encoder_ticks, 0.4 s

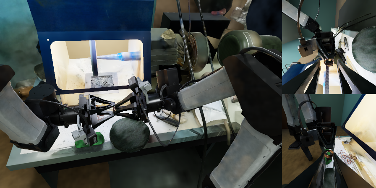R joints 14 95 39 18 -74 -36, 277 -17 148, -1 98 -18, 100 1 -2, 22. L joints -17 106 27 77 68 91, 276 6 150, 10 -99 -2, -3 1 -100, 42. Camera -84 3 549, 72 -18 -67, -16 -98 9
2203,3132,2487,2258,1210,1636,22,1858,3258,2351,2924,2817,3085,42

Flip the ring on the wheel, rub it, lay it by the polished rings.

2203,3132,2487,2258,1210,1636,19,1858,3260,2351,2931,2816,3082,37
